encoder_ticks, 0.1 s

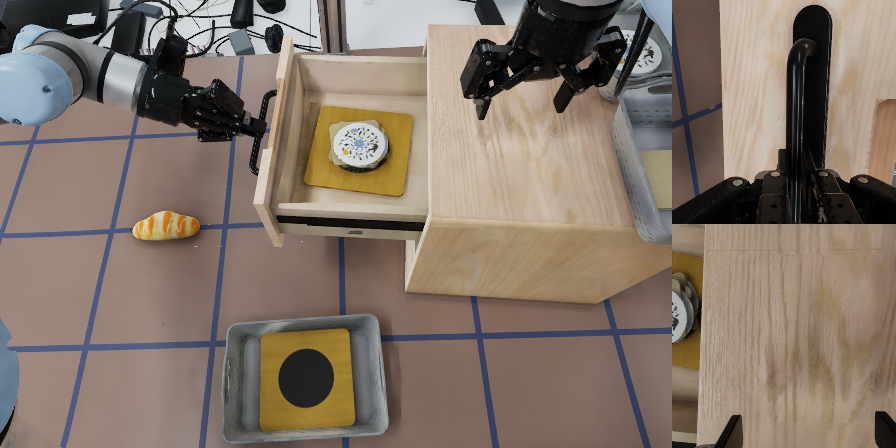R joints 93 -87 80 -84 -92 2, 509 -229 387, 1 -2 -100, 3 -100 2, 89. L joints -79 -114 -88 -100 31 34, 606 121 253, -10 -88 -45, -1 -46 89, 12. Camera 175 -26 807, 42 4 -91, -2 -100 -5
3104,1053,2962,1091,998,2071,89,1149,750,1047,908,2403,2429,12

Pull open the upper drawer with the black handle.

3104,1053,2962,1091,998,2071,89,1149,750,1047,908,2403,2429,5
